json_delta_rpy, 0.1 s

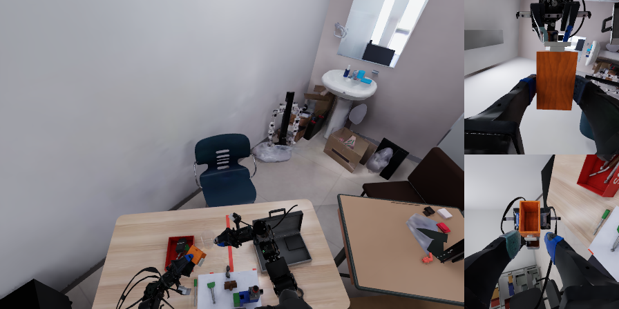R 314 67 321, -5 93 -36, 15 -35 -93, 28. L 274 163 291, 47 -81 35, 14 -32 -94, 38. Camera -103 26 1256, 70 -5 -71, -8 -100 -1

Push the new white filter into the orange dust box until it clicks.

{"right": {"position": {"x": -2.9, "y": -14.5, "z": -13.4}, "rotation": {"roll": -4.8, "pitch": -4.5, "yaw": 0.0}}, "left": {"grip": 0.21}}
